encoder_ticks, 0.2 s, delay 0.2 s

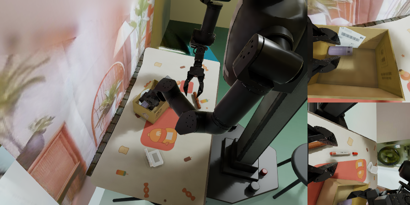R joints -54 -50 132 -78 -32 -39 8, 190 -112 81, -1 83 -56, 100 1 0, 53. L joints -25 15 -63 -75 -46 28 -39, 438 -16 39, 38 -29 -88, -84 28 -46, 37. Camera 184 748 1093, 16 -59 -79, -97 -25 0
1438,1480,3548,1164,1679,1604,2135,53,1769,2223,1330,1190,1527,2369,1609,37

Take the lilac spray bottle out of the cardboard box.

1438,1480,3548,1164,1679,1604,2135,53,1757,2215,1315,1227,1549,2357,1641,38
